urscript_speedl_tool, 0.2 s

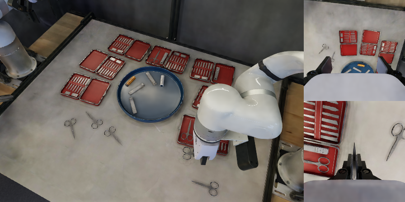R 137 656 243, 1 100 0, -5 0 -100, 5. L -294 366 541, -5 99 11, 34 -8 94, 89. Camera 703, -1 83 55, 100 1 0

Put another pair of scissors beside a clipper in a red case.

speedl(in_tool([0.088, -0.233, -0.053, 0.03, -0.02, -0.89]), a=5) # right
rq_move(255) # right
speedl(in_tool([0.000, 0.000, 0.000, 0.00, 0.00, 0.00]), a=5) # left
rq_move(0) # left
